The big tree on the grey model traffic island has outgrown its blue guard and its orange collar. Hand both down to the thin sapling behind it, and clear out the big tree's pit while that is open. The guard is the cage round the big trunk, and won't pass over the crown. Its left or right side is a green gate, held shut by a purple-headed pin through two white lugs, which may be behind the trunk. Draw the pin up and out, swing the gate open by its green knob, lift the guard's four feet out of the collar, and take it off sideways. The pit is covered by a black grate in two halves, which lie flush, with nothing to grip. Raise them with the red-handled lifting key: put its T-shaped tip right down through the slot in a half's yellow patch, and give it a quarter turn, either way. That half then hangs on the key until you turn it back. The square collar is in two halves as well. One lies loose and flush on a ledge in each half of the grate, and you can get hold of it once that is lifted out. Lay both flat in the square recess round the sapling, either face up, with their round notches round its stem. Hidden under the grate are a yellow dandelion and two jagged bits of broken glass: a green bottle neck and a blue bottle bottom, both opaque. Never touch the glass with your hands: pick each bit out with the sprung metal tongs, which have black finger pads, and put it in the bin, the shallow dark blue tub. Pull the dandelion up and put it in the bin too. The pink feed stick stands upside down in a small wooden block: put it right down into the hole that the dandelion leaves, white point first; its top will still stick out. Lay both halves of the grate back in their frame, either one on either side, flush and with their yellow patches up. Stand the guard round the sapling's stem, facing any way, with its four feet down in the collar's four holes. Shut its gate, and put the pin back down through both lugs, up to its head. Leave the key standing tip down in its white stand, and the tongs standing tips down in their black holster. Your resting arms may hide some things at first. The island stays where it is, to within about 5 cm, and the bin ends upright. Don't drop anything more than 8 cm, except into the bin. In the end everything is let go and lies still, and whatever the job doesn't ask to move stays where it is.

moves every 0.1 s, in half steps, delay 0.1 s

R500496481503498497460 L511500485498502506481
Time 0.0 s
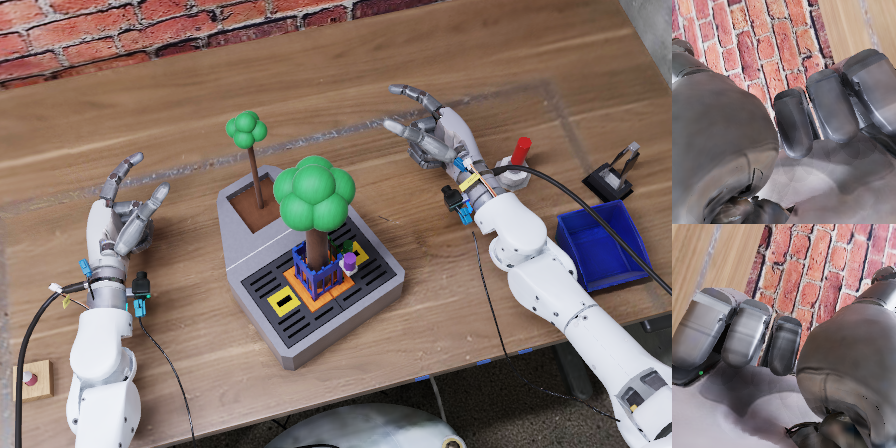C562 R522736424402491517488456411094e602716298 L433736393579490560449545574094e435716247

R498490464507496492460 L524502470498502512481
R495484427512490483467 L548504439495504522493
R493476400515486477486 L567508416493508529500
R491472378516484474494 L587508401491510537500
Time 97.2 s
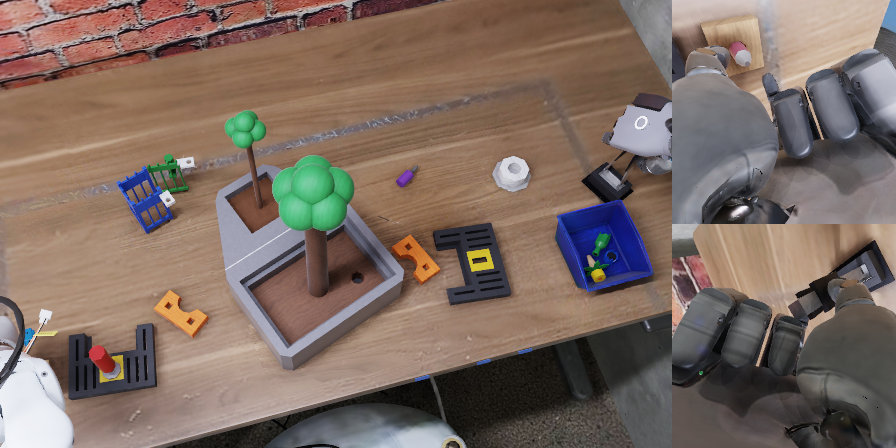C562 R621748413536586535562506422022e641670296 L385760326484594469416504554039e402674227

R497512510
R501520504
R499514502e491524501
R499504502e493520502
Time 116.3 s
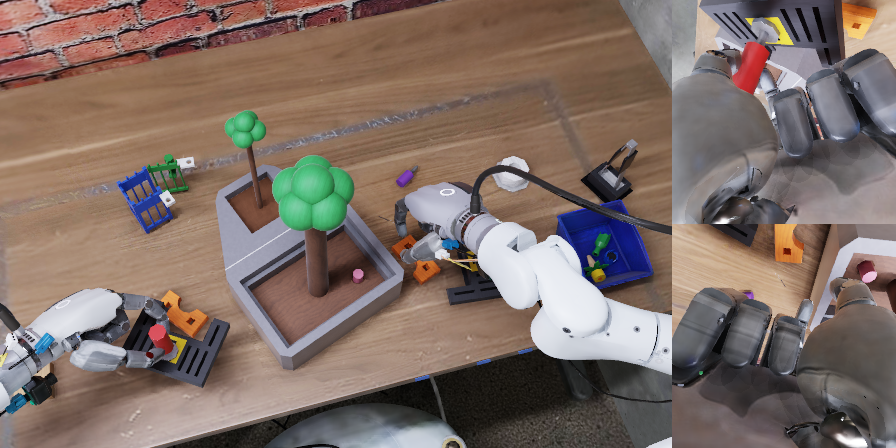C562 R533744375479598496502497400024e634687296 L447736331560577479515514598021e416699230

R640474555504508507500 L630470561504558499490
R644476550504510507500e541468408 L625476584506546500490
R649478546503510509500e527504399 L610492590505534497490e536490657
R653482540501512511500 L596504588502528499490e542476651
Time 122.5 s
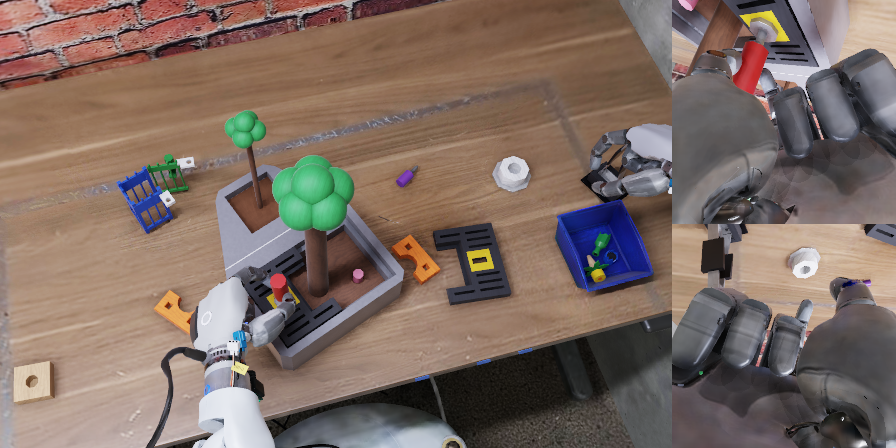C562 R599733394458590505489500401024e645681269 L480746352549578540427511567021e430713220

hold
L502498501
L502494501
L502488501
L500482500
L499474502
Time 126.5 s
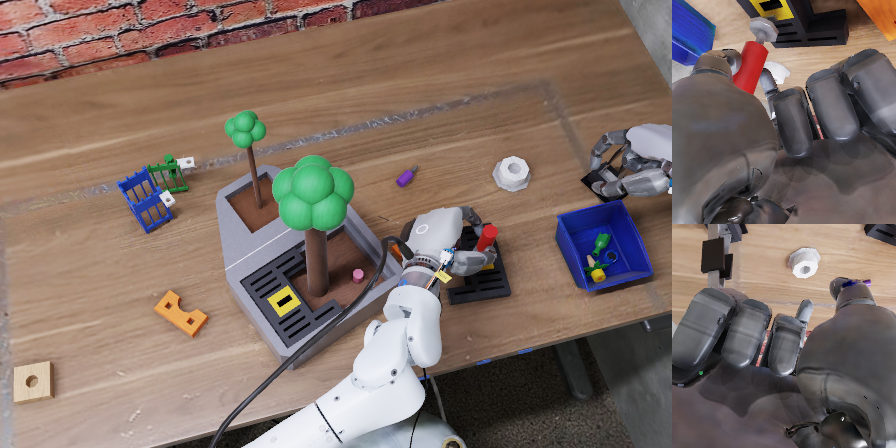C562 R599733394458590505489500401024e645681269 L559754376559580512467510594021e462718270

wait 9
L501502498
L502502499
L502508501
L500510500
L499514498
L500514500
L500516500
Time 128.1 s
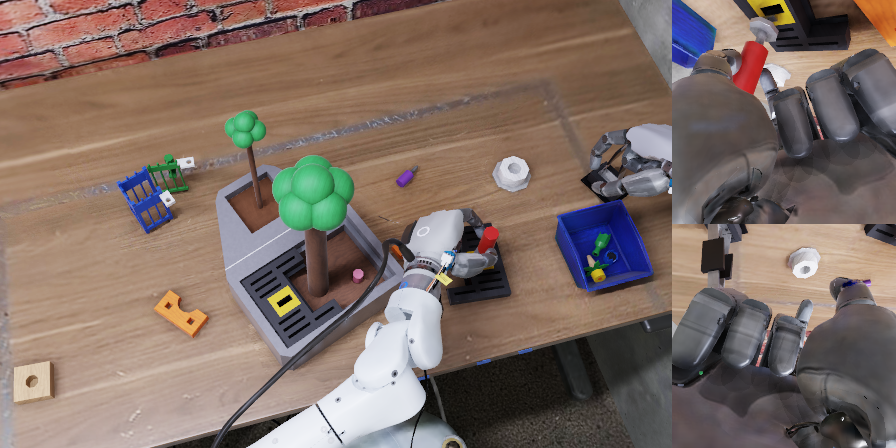C562 R599733394458590505489500401024e645681269 L559756376559580512467510594021e463718270

L500514500
L501518498
L501522498
L499516498
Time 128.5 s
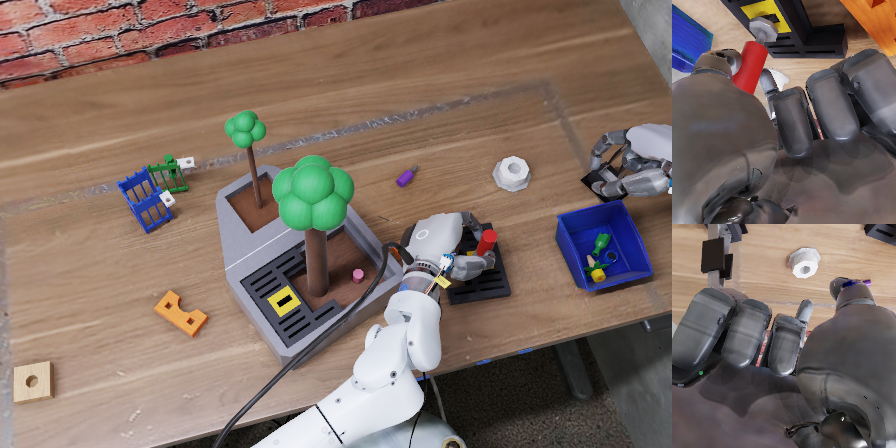C562 R599733394458590505489500401024e645681269 L559759376559580512467510594021e463718269

L499508498
hold
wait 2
L500502500502500501522
L500502500502500501522
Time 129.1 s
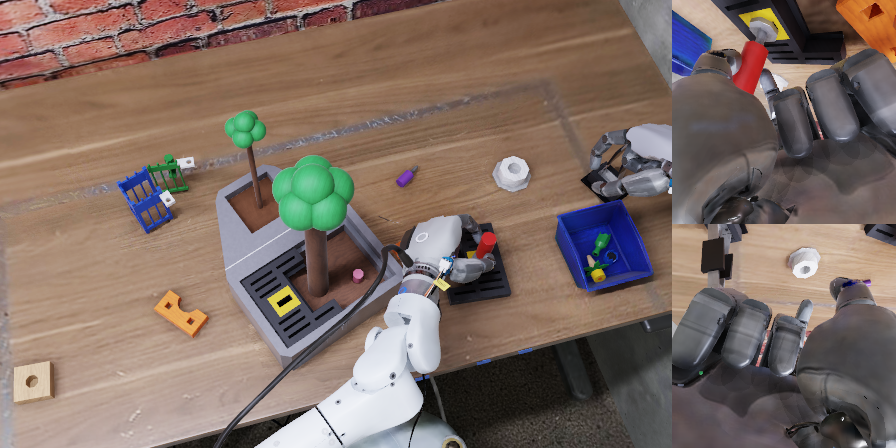C562 R599733394458590505489500401024e645681269 L560760376559580513467510594021e464718269

L498502499499500502517
hold
hold
hold
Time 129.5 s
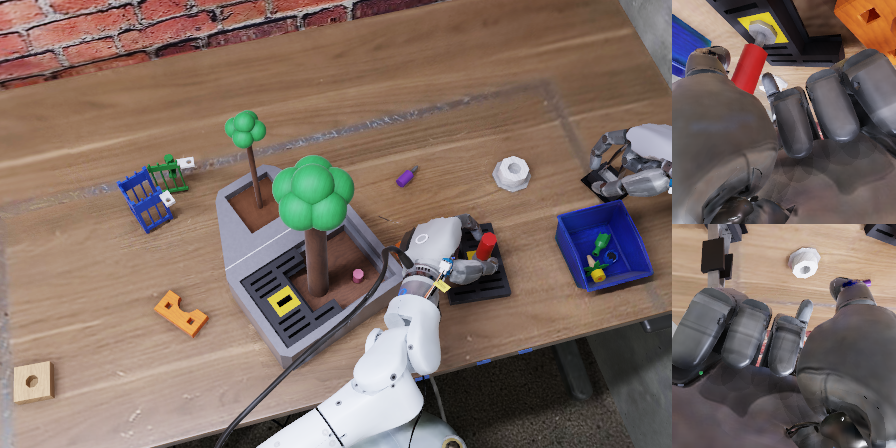C562 R599733394458590505489500401024e645681269 L559761376559580512466510594037e463718269

hold
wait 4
R487508494498492501515 L489482496501500498540
R474516488496484505515 L476466495501500498540
R452532479493468508508 L455440478500500500536
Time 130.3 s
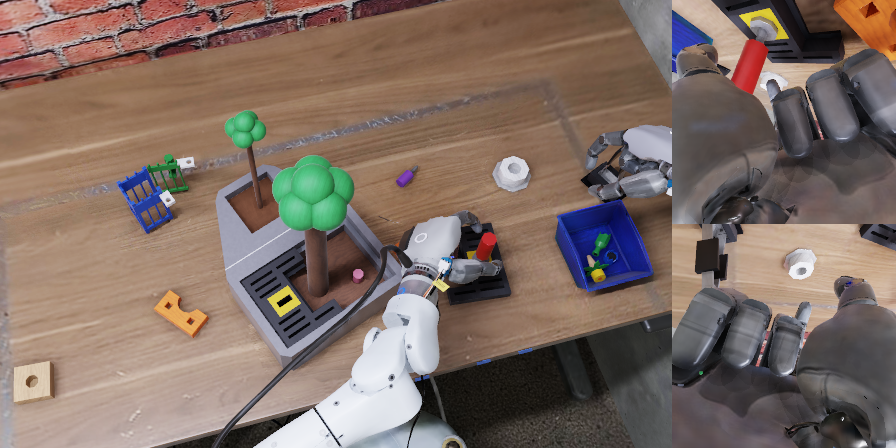C562 R596734393456590501494499400037e644681273 L558757375559580512467510594074e460718268

R435546472490456512500 L439422460500500500519
R421560463485446514500 L431410437502500499509
R412570460484440518500 L430414420
R416568466487446515500 L424430406499496502500
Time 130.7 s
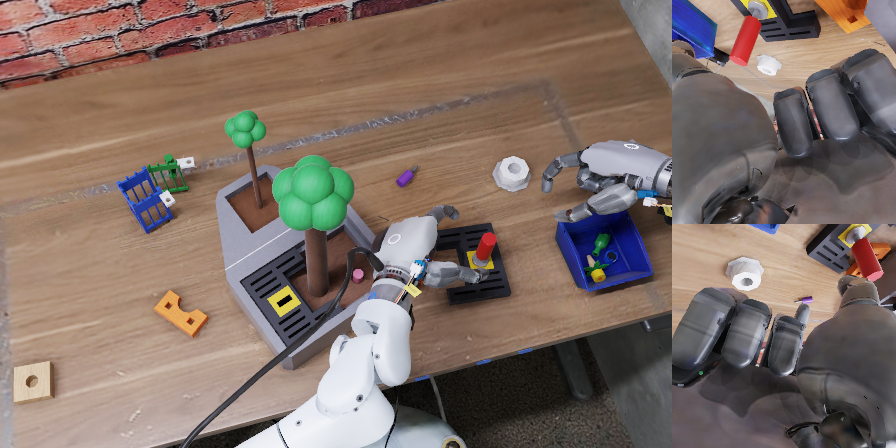C562 R582744385451584477530492405038e638684288 L544742364558580513467510594092e447717262

R415558472489452515500 L418440406499492504500
R431538485495468511500 L409456409496490505500
R456522499498486506500 L402468411493488508500
R484510504 L390488422492482512500
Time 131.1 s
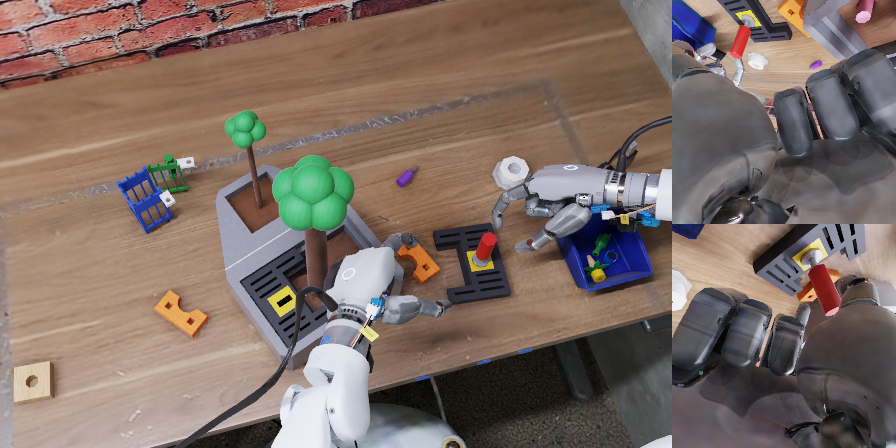C562 R568753380452578461552490415038e626694304 L525733347553583515459509591092e433714251

R496504501 L388500428491480514500
L383522437488476517500
L383532445488474517500
L375556451484472518500e511508388
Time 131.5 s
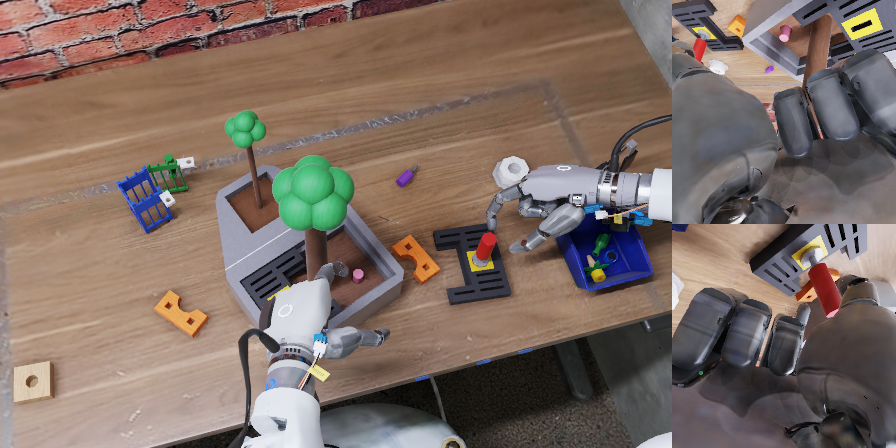C562 R568754379452578460553490416038e624695306 L501732337540589520444506582092e426711239

L372570461484472518500
L372566486488476517500
L370560502490476518500
L368558520493478517500e506496452
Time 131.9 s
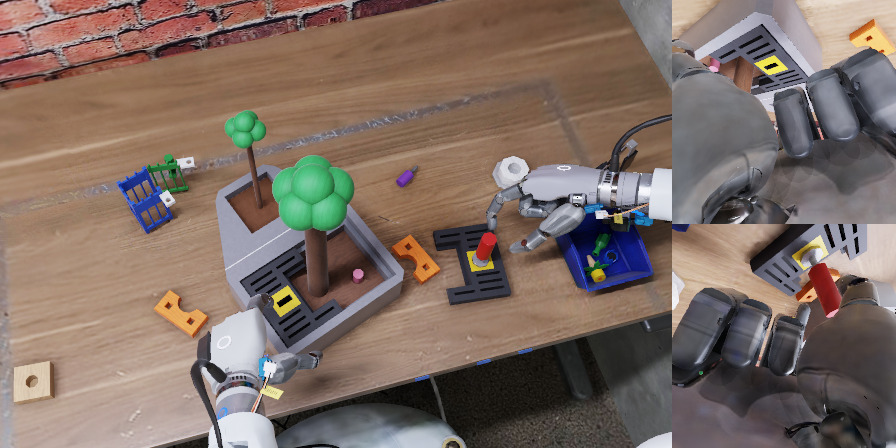C562 R568753379452578460553490416038e624695306 L477745333526595517430506571092e426710225

L371560532493480515500e518504455
L372568536492480512500
L372564542493482510500
L382556552497486510500
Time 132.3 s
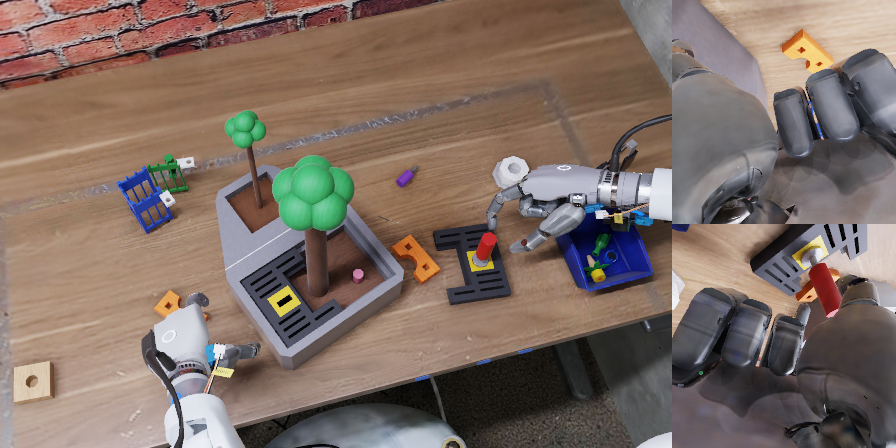C562 R568753380452578460553490416038e624695306 L454757340516597515422504562092e427710221

L389552556497488510500e516516517
L418542542498490508500e518518518
L443528531499492504500
L474512517
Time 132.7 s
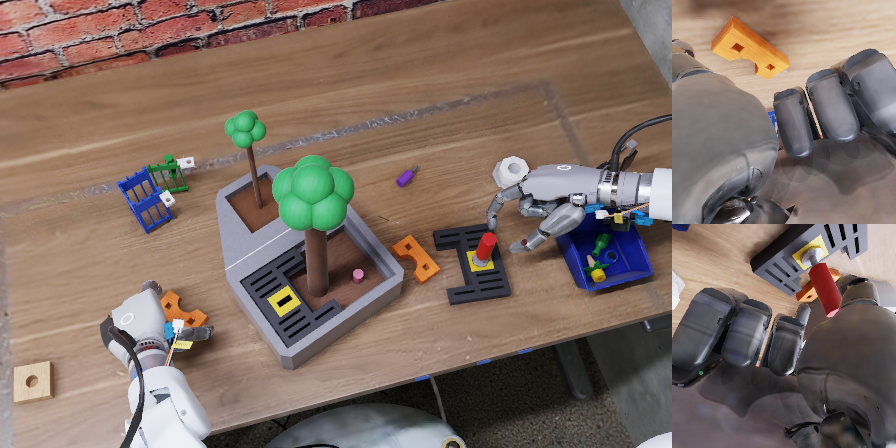C562 R568753380452578460553490416038e624694306 L438765349511598514418501557092e429712223

L487502509
L497498503
hold
hold
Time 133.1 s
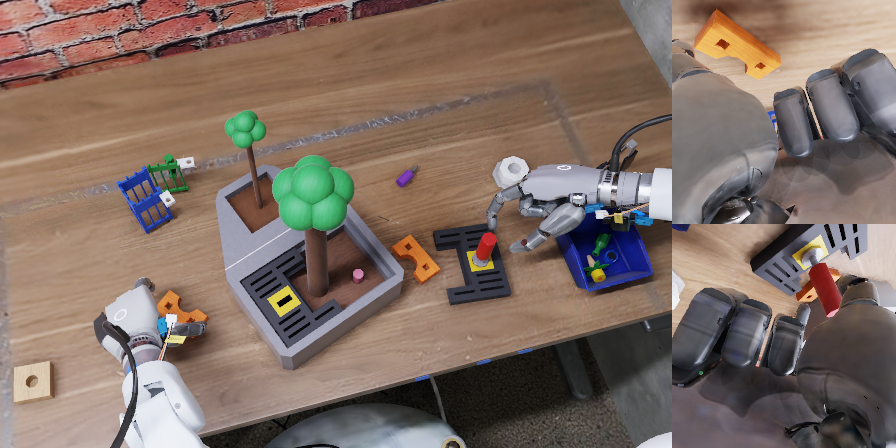C562 R568753380452578460553490416038e624695305 L437766349511598514418500557092e429712224

R491510495
R482518490501502498500
R476524484
R475526478
R476524482
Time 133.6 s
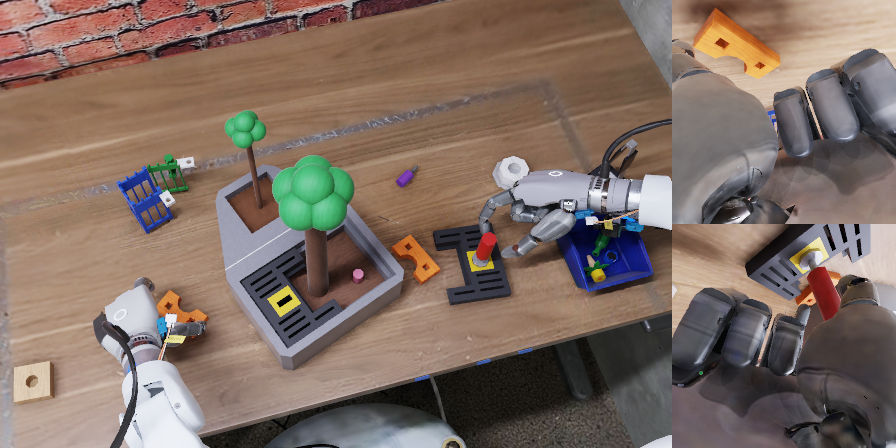C562 R564757378452579461552490415038e625696303 L437765350511598515418500557092e429712224

R480524483
R488514490
R495506494
hold
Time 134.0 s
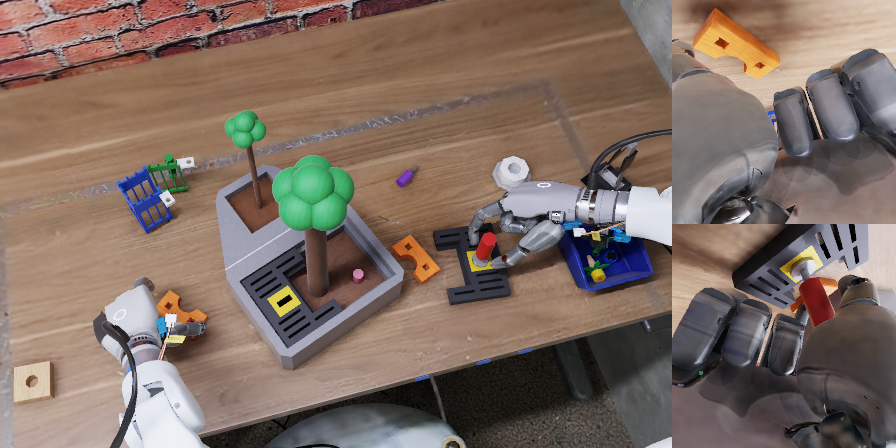C562 R561760376452579461552490415038e625697301 L437766350511598515418500557092e429712224

hold
hold
R501502498500500500461
R501502498500500500461
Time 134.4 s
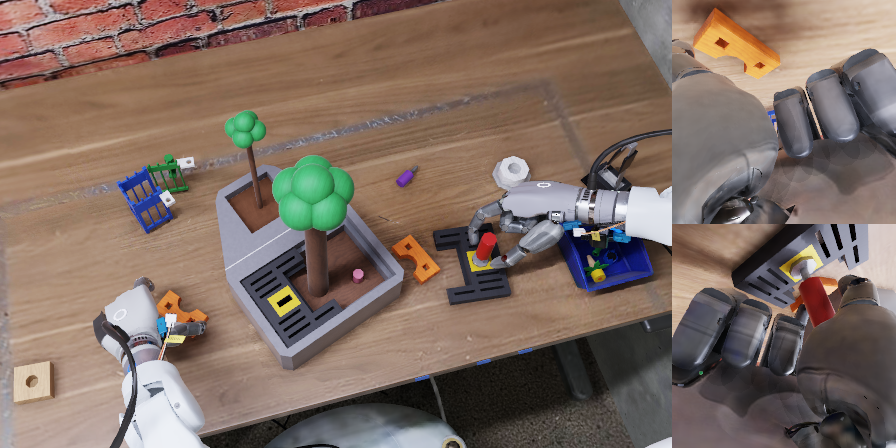C562 R561760376452579461552490415019e625697301 L437766350511598515418500557092e429712224

R501502498500500500484
R501502498500500500484
R501502498500500500484
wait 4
R496504499496500499490
R494506500493502496490
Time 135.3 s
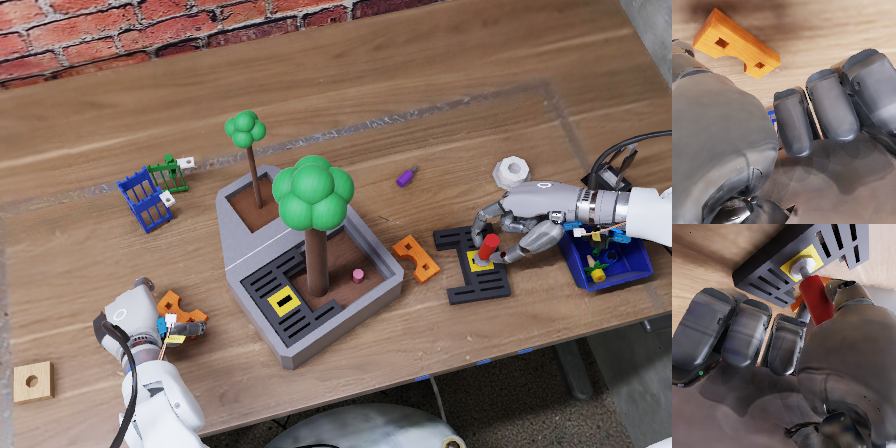C562 R561760376452579461551489415019e626697299 L437766350511598515418500557092e429712224

R494506498493520496490
R497504495496538499490
R500504485498546499490
R499504483498548499490
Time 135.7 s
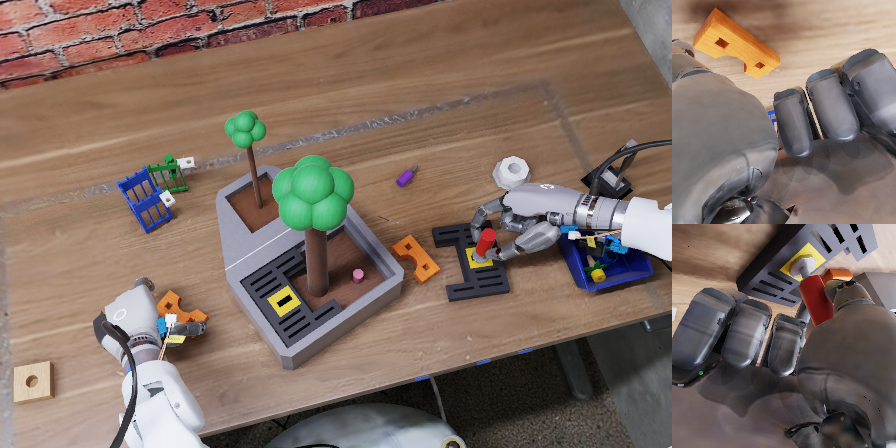C562 R560760378444578471530487406018e632695288 L437766350511598515418500557092e429712224

R499504483498548499490
R499504483498548499490
R499504483498550499490
R498504485496550499490
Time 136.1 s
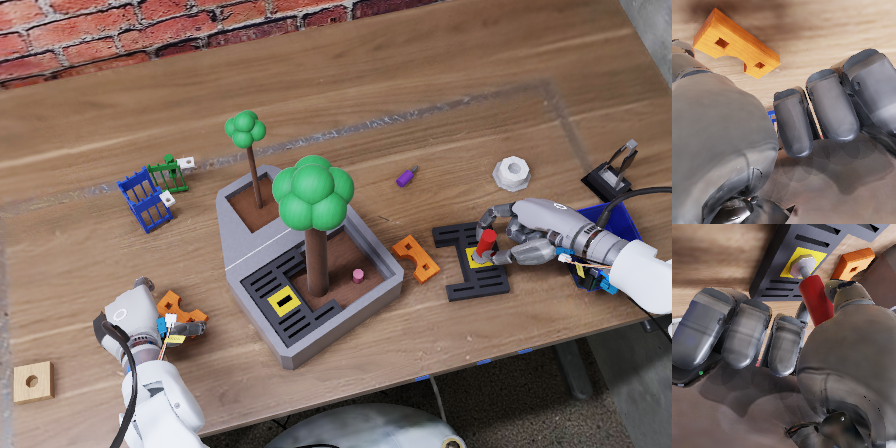C562 R560760377438578493495487401018e637695269 L437766350511598515418500557092e429712224

R496504486496550499490
R493504488498550499490
R491504489498550501490
R489504488497550503490
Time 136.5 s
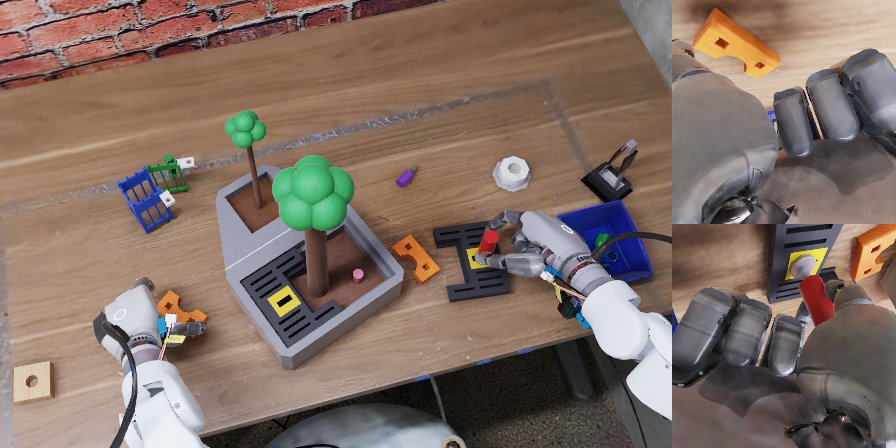C562 R561760377441579516459488409018e632701256 L437766350511598515418500557092e429712224

R486504490497550503490
R484504491497550503490
R483504493497542503490
R481506494497536503490e428550503
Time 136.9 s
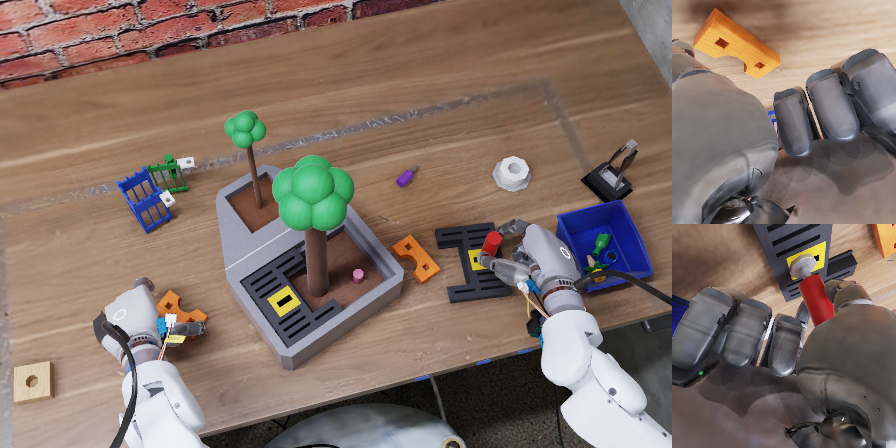C562 R562760376450579536430488429018e620711250 L437766350511598515418500557092e429712224

R483506495497520503490
R485506495
R492506498
R495506496
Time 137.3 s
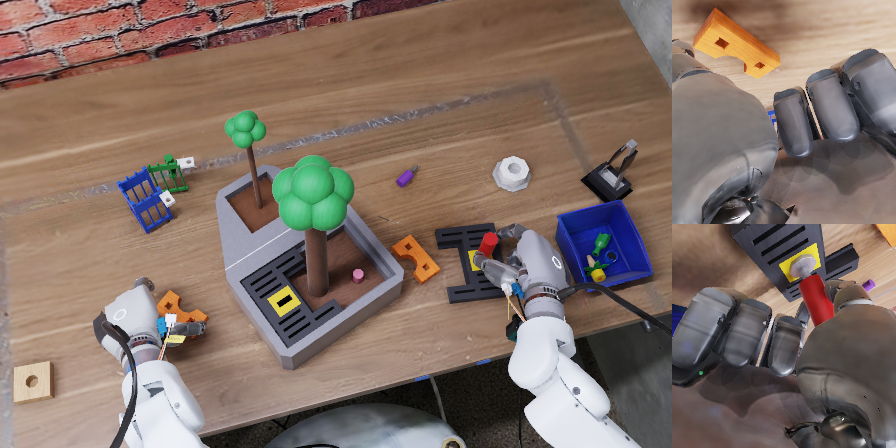C562 R560760376452578540424487436018e613716251 L437766350511598515418500557092e429712224

R495506496
R495506496
R495506496
R495506496
R495504496
R497504497
R497504497
R497504497
R497504497
R499504498
R499504498
R499504498
R499504498
R499504498
R499504498
R499492498500486500490
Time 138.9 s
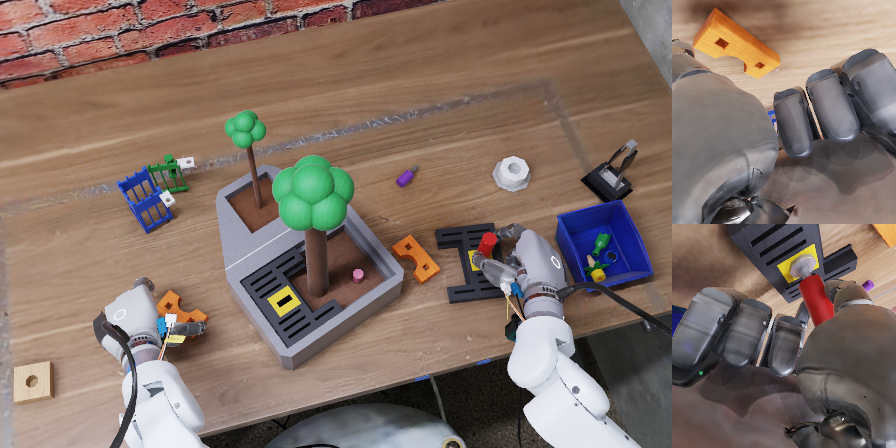C562 R560760376452578540425487436018e615714251 L437766350511598515418500557092e429712224

R499478498500474500490
R499452502501472498490
R496428513503474497490
R467396534509480499490
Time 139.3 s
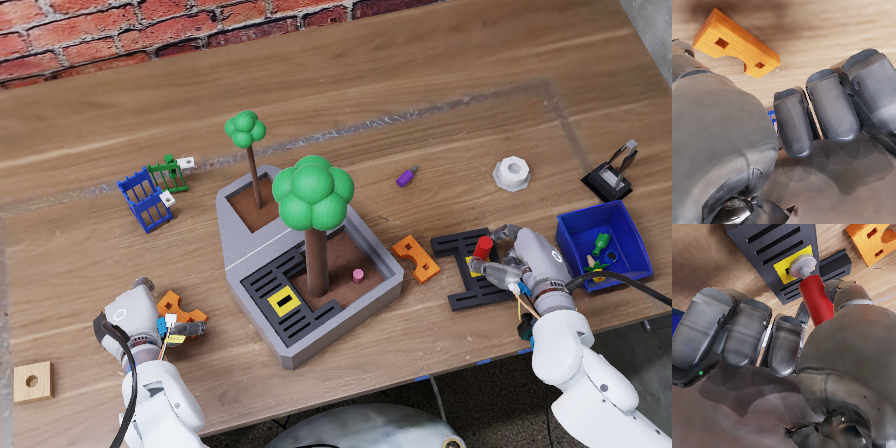C562 R557756374445579526439482423018e622710256 L437766350511598515418500557092e429712224

R443382543511488499490
R412390555511482499490
R394404560512474502490
R385426540510474501490
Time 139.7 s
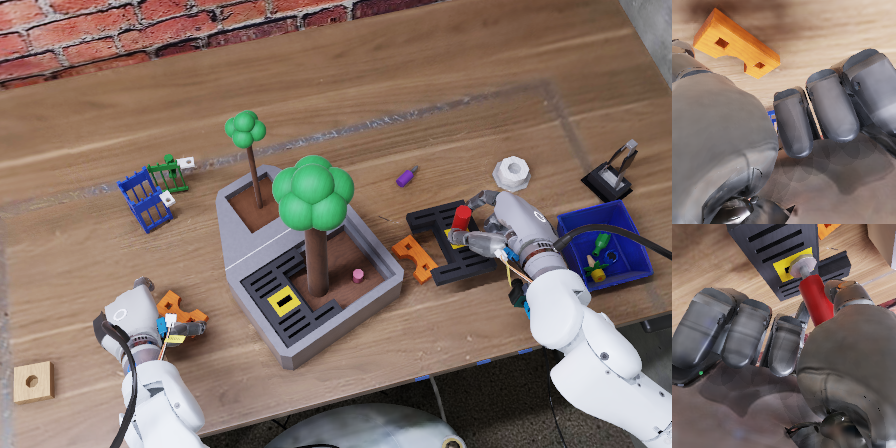C562 R542740381442579520450484415018e623709271 L437766350511598515418500557092e429712224

R382442516511478499490
R376462481508482500490
R377472458508484500490
R389490447506488502490
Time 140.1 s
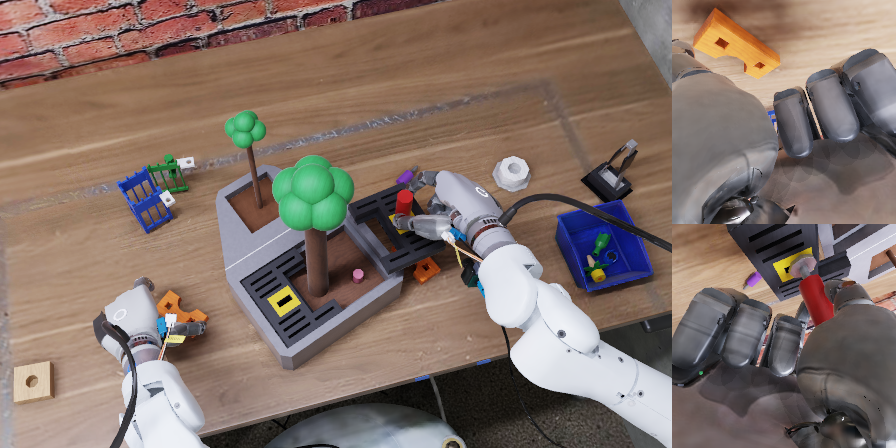C562 R520735378440579514460486409018e617712285 L437766350511598515418500557092e429712224

R403500449506490502490
R440512469506494502490
R470520489
R496508505506502500490
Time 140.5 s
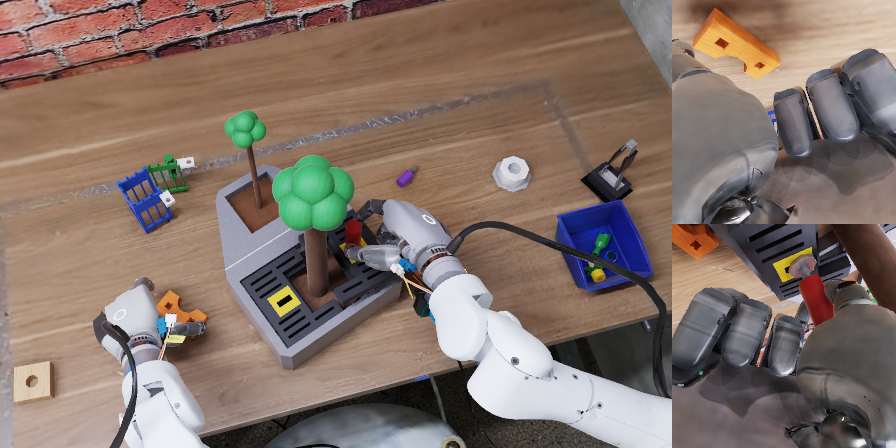C562 R506739370439579511465486407018e610715288 L437766350511598515418500557092e429712224

R500496506
R503484511
R502482513506502502490
R502482513
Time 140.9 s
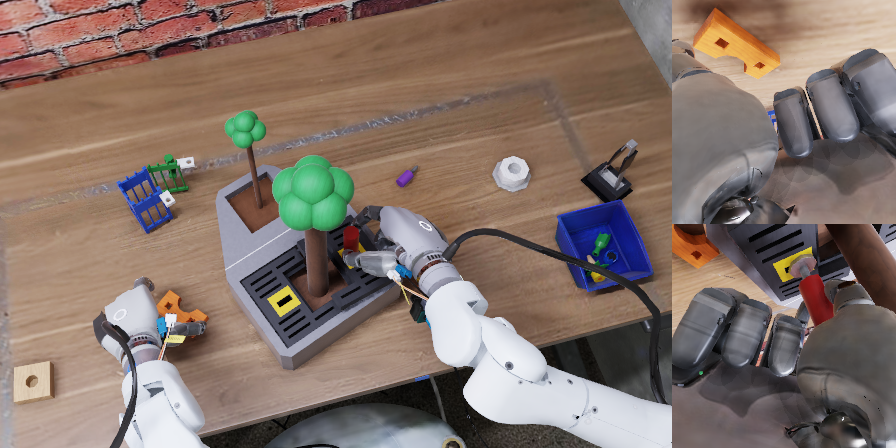C562 R506741369439579511465486407018e610716287 L437766350511598515418500557092e429712224

R502482513
R503484511
R501484511
R501488509
R501488509
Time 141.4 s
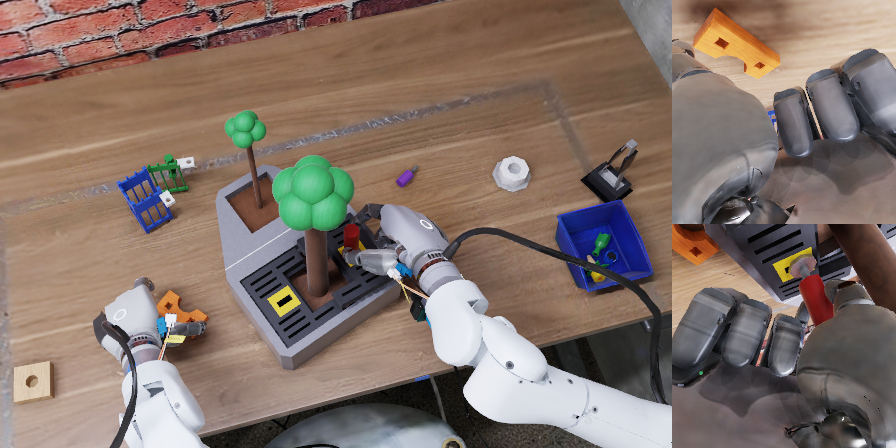C562 R506740370439579512465487407018e610716287 L437766350511598515418500557092e429712224

R501488509
R501488509
R501488509
R501488509
R500490506
R501492504
R499496502
hold
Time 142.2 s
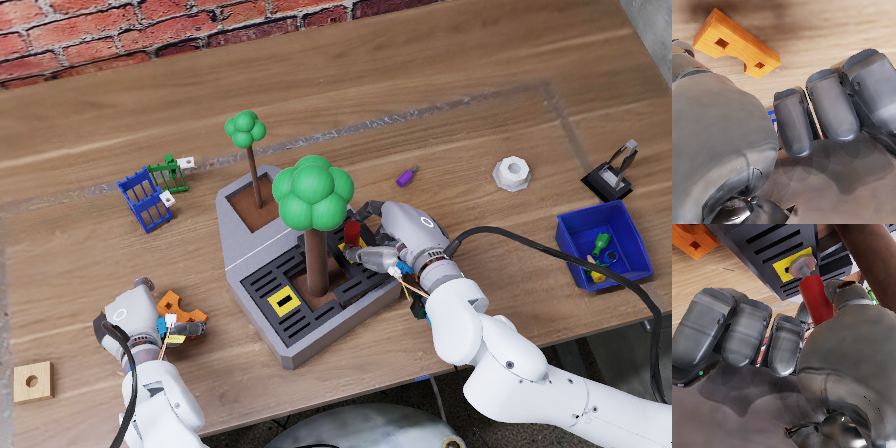C562 R506739371439578513464488407018e610716287 L437766350511598515418500557092e429712224

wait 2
R498498499500494500490
R494498498501490498490
R498502499501492498490
R498506499
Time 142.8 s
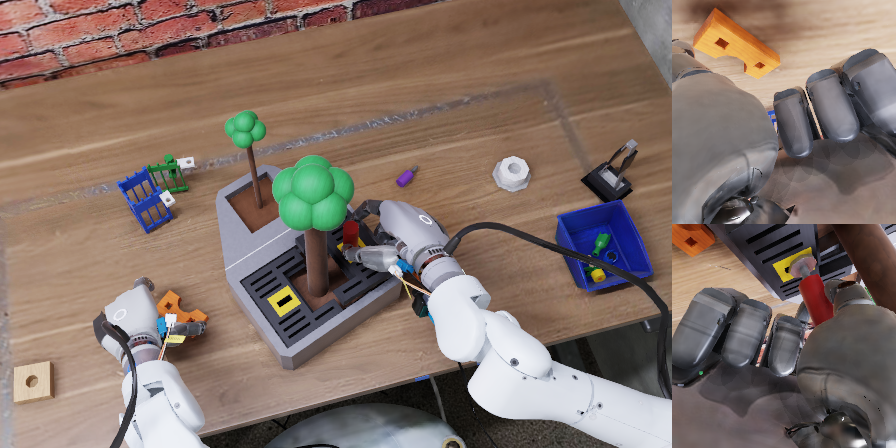C562 R505739371439578511469489406018e612715288 L437766350511598515418500557092e429712224

R502516499
R502522499
R502526499
R501528498e496508478
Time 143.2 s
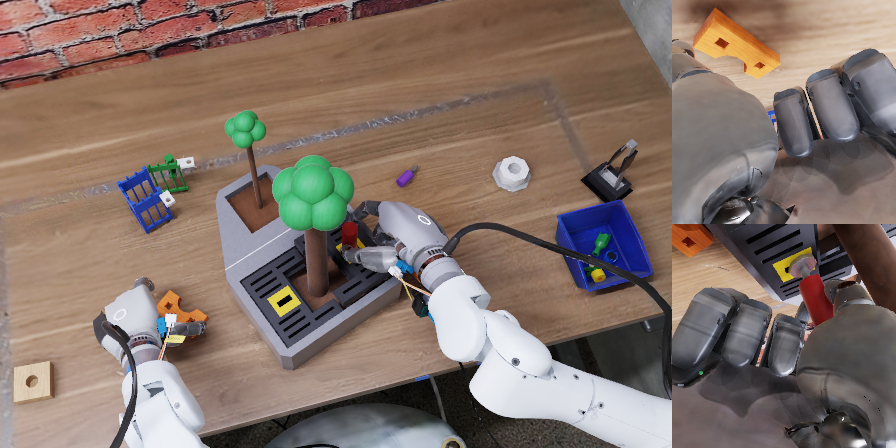C562 R506741371439578511469489405018e612715287 L437766350511598515418500557092e429712224

R501528496e497508476
R502528494
R503518497
R502508499
